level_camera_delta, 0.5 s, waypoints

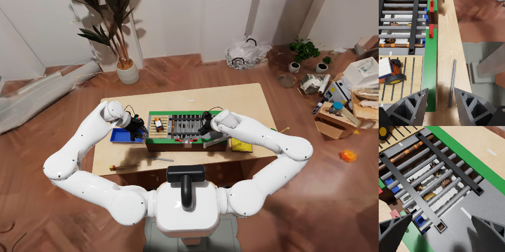R 56 1076 635, -41 82 39, 68 -2 73, 72. L -255 1031 568, 50 87 -1, -1 0 -100, 28. Camera 1273, -2 86 52, 100 2 0

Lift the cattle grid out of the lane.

R426509518501564503501 L500500500500500500501
